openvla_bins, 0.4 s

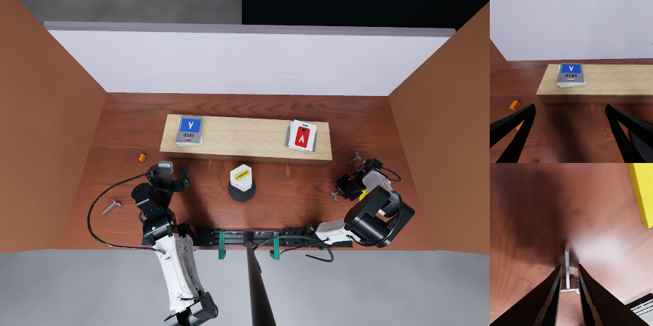R 442 133 894, -3 35 94, 55 79 -28, 24. L -267 16 722, 4 -75 66, 100 6 0, 98. Camera 896, 1 -34 -94

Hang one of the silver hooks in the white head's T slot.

132 124 126 129 130 127 53 128 128 128 128 128 128 254
